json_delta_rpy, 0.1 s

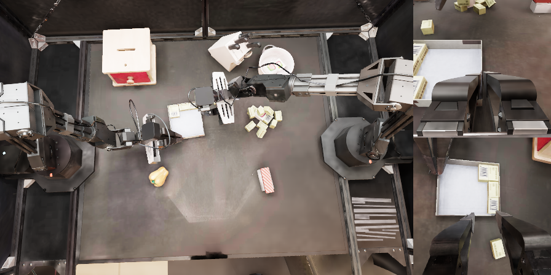R 138 16 82, 3 63 -78, 97 17 18, 27. L 53 95 28, 10 -90 -42, -99 -11 1, 1. Camera -146 15 917, 22 -1 -98, -4 -100 0

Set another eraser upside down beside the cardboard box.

{"right": {"position": {"x": 0.5, "y": -14.4, "z": -0.2}, "rotation": {"roll": 0.3, "pitch": 0.5, "yaw": 0.4}, "grip": 0.43}, "left": {"grip": 0.00}}
